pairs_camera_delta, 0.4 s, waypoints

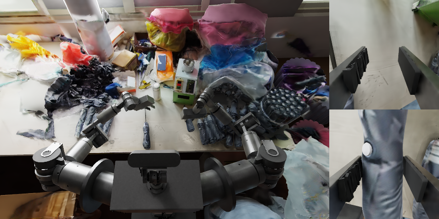R 181 78 1464, -14 40 90, 98 -7 18, 47. L -102 -12 1508, 51 26 82, 85 -32 -42, 37. Camera 1422, -2 -50 -87

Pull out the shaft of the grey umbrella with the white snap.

R: position x=-182 y=+43 z=+4 rotation rx=+1.5 ry=+2.3 rz=+2.4 grip=-45 | L: position x=+0 y=+0 z=+0 rotation rx=+0.0 ry=-0.1 rz=+0.0 grip=-1
